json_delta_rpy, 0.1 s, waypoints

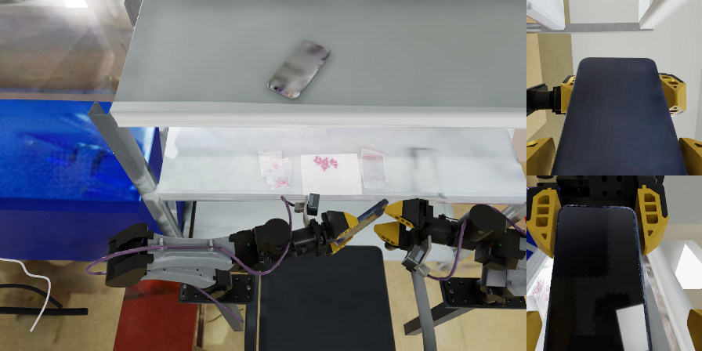R 86 -43 203, 19 98 2, -1 -2 100, 92. L 72 32 190, 27 -96 3, -1 3 100, 76. Camera -257 191 993, 50 4 -86, 2 -100 -3

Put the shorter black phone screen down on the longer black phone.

{"right": {"position": {"x": -19.8, "y": -49.7, "z": -13.7}, "rotation": {"roll": -1.9, "pitch": 0.7, "yaw": 0.0}, "grip": 1.00}, "left": {"position": {"x": 25.5, "y": 26.6, "z": 26.3}, "rotation": {"roll": 5.2, "pitch": -7.7, "yaw": 3.9}, "grip": 0.36}}
